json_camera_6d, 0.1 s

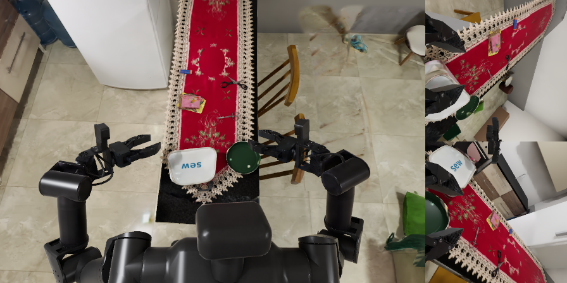R 156 -14 1031, -74 -29 60, 66 -50 57, 62. L -216 1 1027, 73 -31 61, 68 43 -59, 62. Camera 1104, 2 -38 -93
{"right": {"position": [0.156, -0.014, 1.031], "rotation": [-0.134, -0.815, -0.564, 0.657, -0.499, 0.565], "gripper": 0.062}, "left": {"position": [-0.216, 0.001, 1.027], "rotation": [0.076, -0.845, -0.529, 0.680, 0.432, -0.592], "gripper": 0.062}}

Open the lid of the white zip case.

{"right": {"position": [0.141, -0.001, 1.043], "rotation": [-0.193, -0.843, -0.501, 0.557, -0.515, 0.652], "gripper": 0.051}, "left": {"position": [-0.226, 0.017, 1.034], "rotation": [0.113, -0.877, -0.466, 0.591, 0.437, -0.678], "gripper": 0.052}}
